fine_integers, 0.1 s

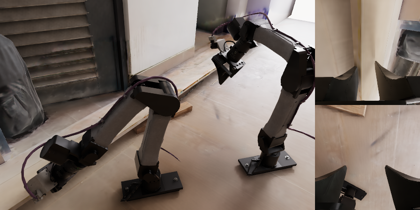R 300 -164 242, 39 29 -87, 56 -83 -2, 87. L 84 548 72, 32 67 -67, 54 46 71, 33. Camera -541 340 746, 80 -19 -57, -23 -97 0
30039,-16411,24207,-27602,-8378,-7082,8700,8434,54834,7215,10159,26320,12446,3322

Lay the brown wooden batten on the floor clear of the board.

30362,-15238,23456,-27135,-9108,-6979,8700,10299,56493,12715,9770,25031,13711,0
